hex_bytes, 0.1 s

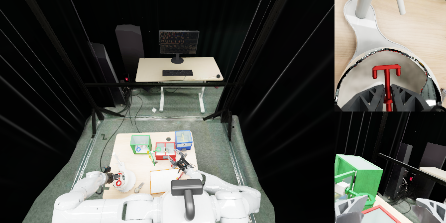R 25 1036 438, -67 2 75, 72 -25 65, 55. L -398 1173 301, 34 89 31, 93 -37 4, 6. Camera 1274, -1 77 64, 100 1 0

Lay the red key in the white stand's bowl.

8008008008008008004C77F77E484C80E80A80AFFF
